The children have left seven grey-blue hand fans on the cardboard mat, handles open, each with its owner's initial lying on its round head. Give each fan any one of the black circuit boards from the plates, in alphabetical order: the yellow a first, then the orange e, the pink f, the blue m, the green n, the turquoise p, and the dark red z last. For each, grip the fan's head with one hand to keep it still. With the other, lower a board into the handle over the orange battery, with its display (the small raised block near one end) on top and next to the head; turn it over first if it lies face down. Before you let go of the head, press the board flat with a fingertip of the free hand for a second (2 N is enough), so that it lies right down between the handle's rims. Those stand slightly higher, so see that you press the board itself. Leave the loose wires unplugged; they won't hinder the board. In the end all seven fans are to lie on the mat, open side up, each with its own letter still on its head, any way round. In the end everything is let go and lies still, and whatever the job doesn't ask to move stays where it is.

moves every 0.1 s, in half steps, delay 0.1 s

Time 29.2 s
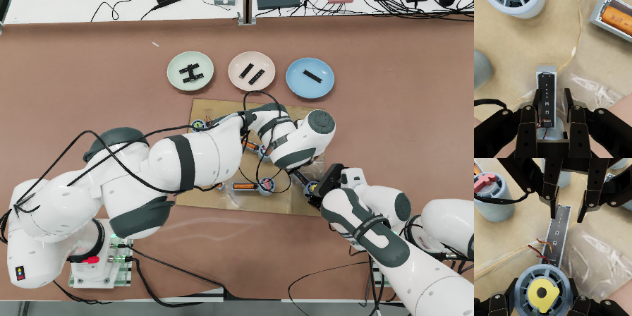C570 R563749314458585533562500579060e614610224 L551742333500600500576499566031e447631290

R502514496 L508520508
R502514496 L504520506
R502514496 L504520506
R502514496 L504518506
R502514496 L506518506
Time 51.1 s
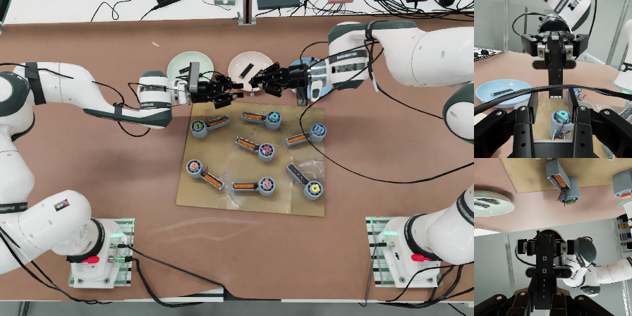C570 R509703394402521498500490400020e617606320 L500712392600500498498490400040e350648343

R461540389601470453490 L374568341540558577540
R458540365613458445490 L362578330542568583535
R460540357618444443490 L354584330538576579521
R464540359618436441490 L346582334534582575509
R466544365614426443490 L348578346526584565500
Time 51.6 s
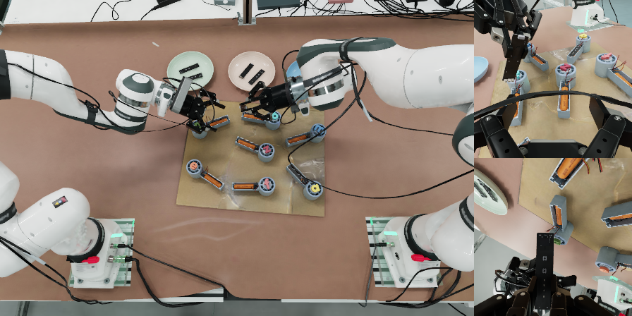C570 R499713371416554500533551421020e611602308 L481723363586538465458511410088e352624332

R465548371608418441490 L354572356519584557500
R465550377598412443490 L373562381511574546500
R474536415567434460490 L412542426505548534500
R476536427555440463490 L422534440503542528500
R487534454541454471490 L439522462501528522500
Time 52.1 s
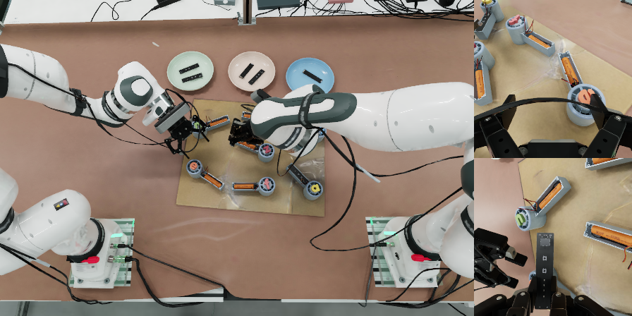C570 R491720347439579503578561486020e604600296 L464733342555557439423507436088e361611325

R485540452541448467490 L443518468499524520500
R485540454535452469490 L452510485500514518500
R478544437539442463490 L452510485502516516500
R481538445531452469490 L456508491502514516500
R476546427533436459490 L460506493502512516500
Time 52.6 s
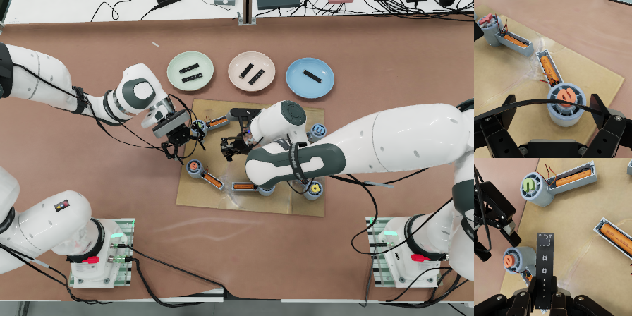C570 R488726336455589506586541530020e599601290 L460735337548558434417505444088e363611325

R470550417537420449490 L464504497502508514500
R464548421535416447490 L466502501502506514500
R456544429529422451490 L466502501502506514500
R459538455521440463490 L466502501502506514500
R466532481517454470490 L472500505504506514500
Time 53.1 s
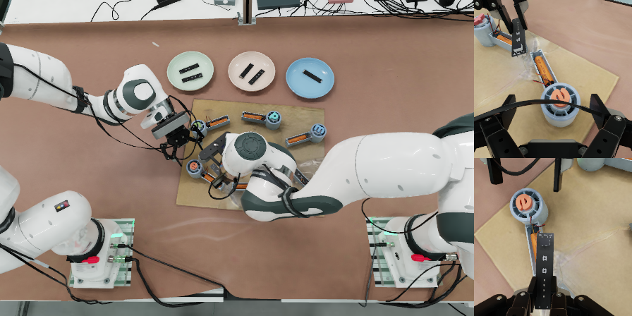C570 R483733316480598508565507576020e592605283 L457736336545559432416503446088e364610324

R478524505513472480490 L482498508504504510500
R488516518508484486490 L490496508502502508500
R491508520506490490490 L498496506
R496504518504494492490
R496504516504496494490
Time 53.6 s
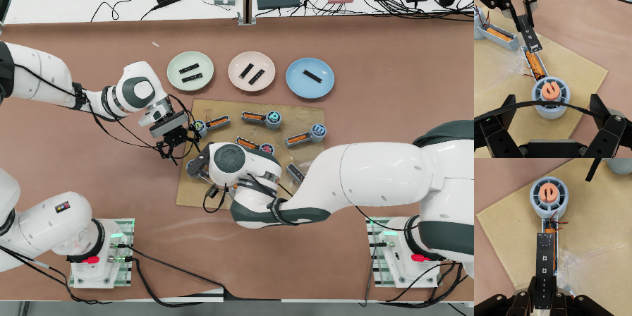C570 R482735316484598509558502581020e588608281 L455735337540562433415499448088e367607322

R496504514504496494490 L502504500
R496506512502496496490 L502504500
R494506506 L504502498
R496504502 L506502498
L508500498
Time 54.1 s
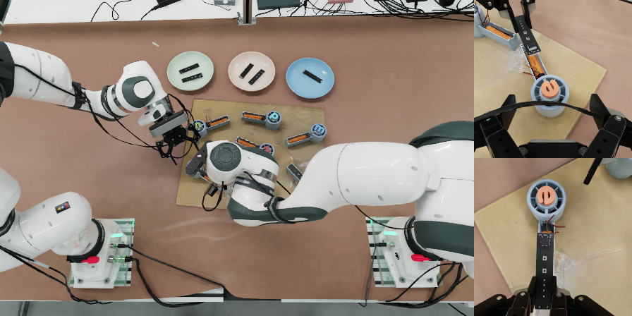C570 R481736318486599510557500582020e587609281 L454735337540562433415499448088e367607322

L508500498
L506500500
L506500502
L504500502
hold
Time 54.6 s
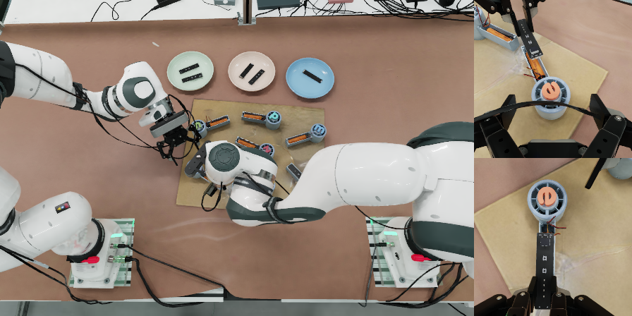C570 R481736318486599510557500583020e586609281 L455735336541561432415499448088e366608323

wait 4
L500506498
L502514494
L508538484
L515562474504498500500
R502500498 L517574468
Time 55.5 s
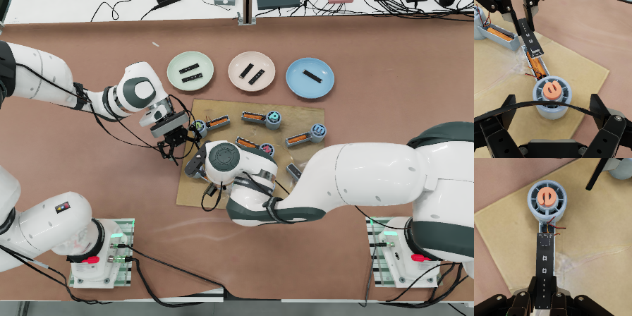C570 R481736318486598510557500583020e586609281 L456738336542561433415500448088e366610325

R504504498 L517578462
R500524502 L511560468
R498542504 L505544478
R496548506 L498528486
R490548506 L494520492
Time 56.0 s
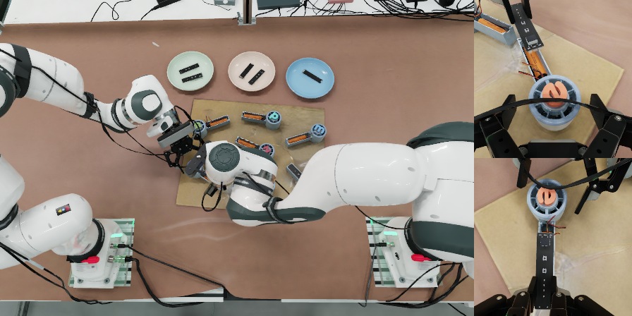C570 R482738318487599510556499583020e586610281 L459746332543560433415501447088e366615330

R486538508 L492514494
R482526508 L492514494
R482516508 L494514494
R480512505 L494514494
R480512505 L494512494504502504460
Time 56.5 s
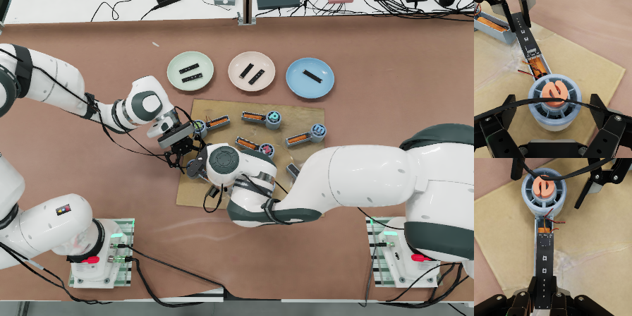C570 R482741318487599510556499583020e584612282 L459747332543561433415500447088e366616331

R482512506 L494508494502502502460
R486512502 L494504496502502502460
R490510500 L494500498502500502460
R494504496 L494500500502500500460
R498500494 L494500500502500500460
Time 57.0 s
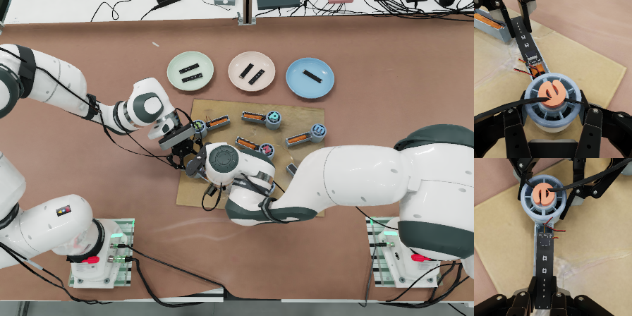C570 R480743319486598510557499582020e583613282 L459748331542561433415500447059e367616331

R500496496 L494500500502500500460
R502496498 L494500500
R504496498 L494500500
R504496500 L494500500
R504496498 L496500500
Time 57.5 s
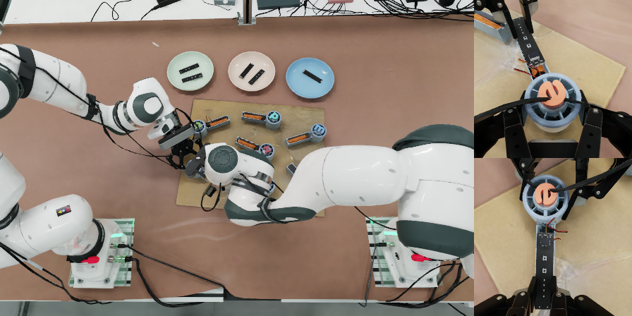C570 R479743319486598510557500582020e582613282 L459748331542562433415500447059e367615331

R504496498
R504496498
R504496498
R504496498 L500502500
R504496498 L500508500
R504498498 L500514500
R506498498 L500514500
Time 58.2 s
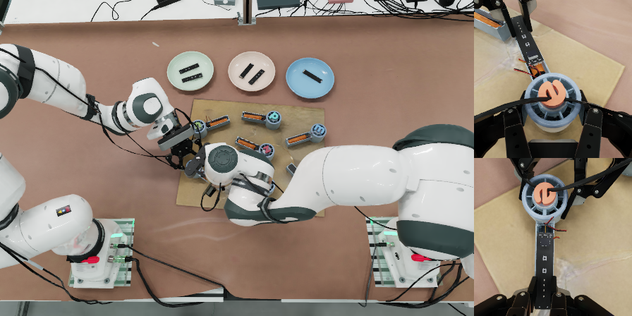C570 R479742319486598510557500582020e583613282 L458748331542562434415500447059e367615330

R506500498 L500514500
R506500498 L500514500
R506502498 L500514500
R506502498 L500514500
R506502498 L500514500
R506500498 L500514500
L500514500
L500514500
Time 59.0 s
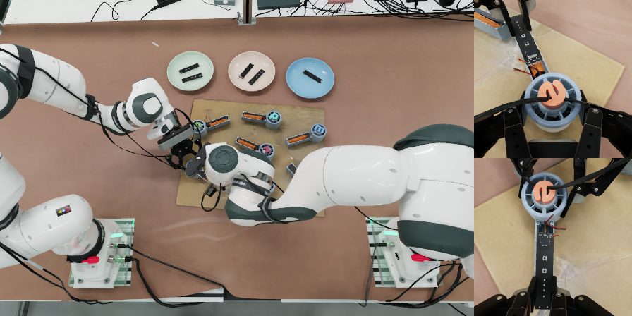C570 R480742318486599510557500582020e583613282 L458748331542562434415500447059e367615330

L500514500
L500514500
L500514500
L500514500
L500514500
L500514500
R496502502 L500514500
R492502504 L500514500
R484506510 L500514500
R476508513 L500514500
R472512515 L500514500
R468516517 L500514500
R468518515 L500514500
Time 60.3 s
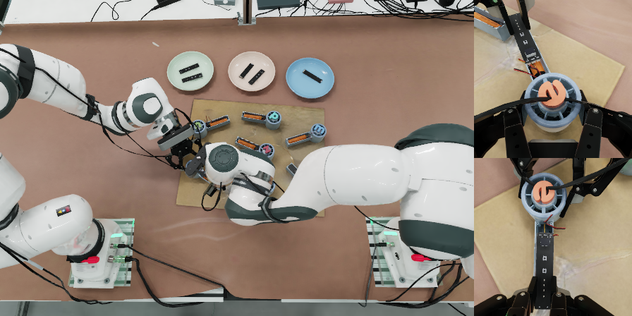C570 R479742319486599510556500583020e583613282 L458748331542562434415500447059e367615330

R470520513 L500514500
R474520509 L500514500
R476518507 L500514500
R476514507 L500514500
R476512507 L500514500
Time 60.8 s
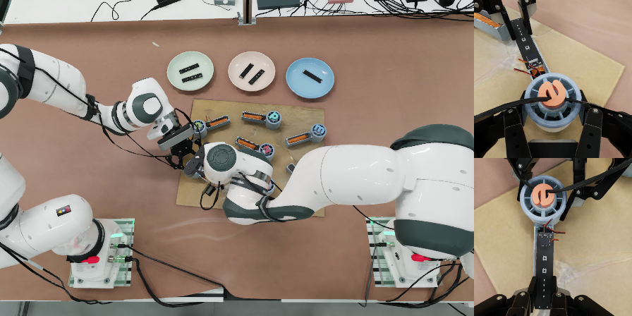C570 R479743319486599510556500583020e581614283 L458748331542562434415500447059e367615330

R478512509 L500514500
R480512507 L500514500
R486510508 L500514500
R492506504 L500514500
L500514500
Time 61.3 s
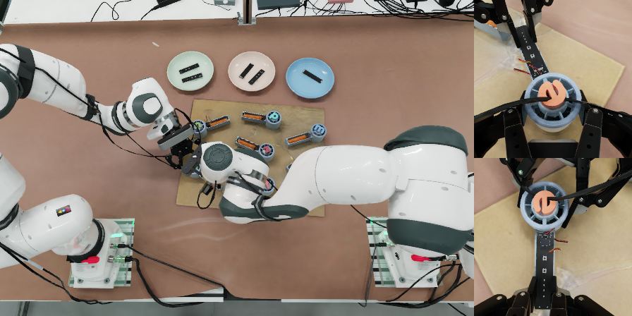C570 R476745321486599510557500582020e580616283 L458748331542562434415500447059e367615330

R500496498 L500514500
R502494498 L500514500
R502494498 L500514500
R502494498 L500514500
R502494498 L500514500
R504494500 L500514500
R504494500 L500514500
R504494498 L500514500
R504494498 L500514500
R504496500 L500514500
R504498500 L500514500
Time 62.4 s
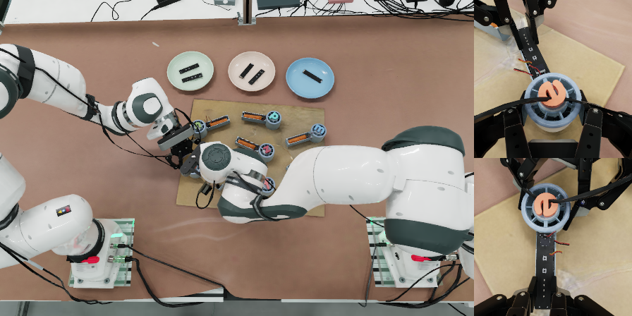C570 R475745321486599510557500582020e579617283 L458748331542562434415500447059e367615330

L500514500
L500514500
L500514500
R504500500502498500514 L500514500
R504500500502498500512 L500514500
R504494500502498500512 L500514500
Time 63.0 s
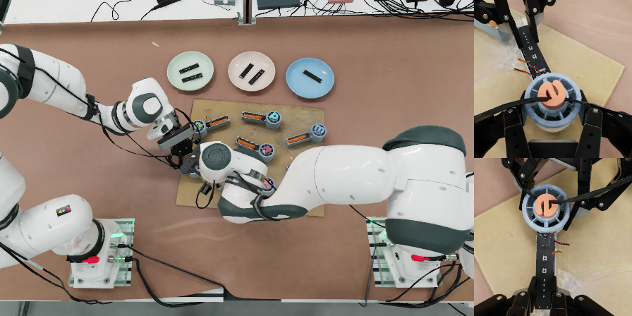C570 R475744320486599510556500583029e580616283 L458748331542562434415500447059e367615330

R504490500 L500514500
R500490498 L500514500
R500494498 L500514500
R492498488 L500514500
R487502476 L500514500
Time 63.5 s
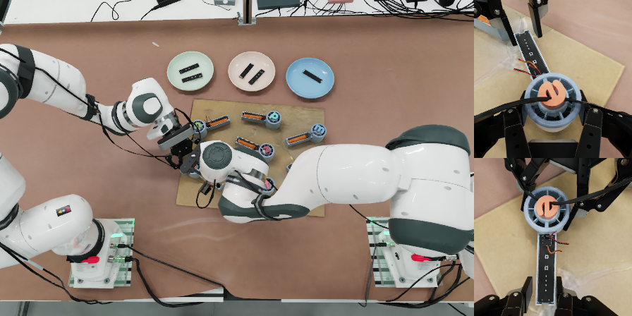C570 R475742320485598509556500583032e580616283 L458748331542562434415500447059e367615330

R487504476 L500514500
R487506480 L500514500
R488510490 L500514500
R492516498 L500514500
R492520500 L500514500
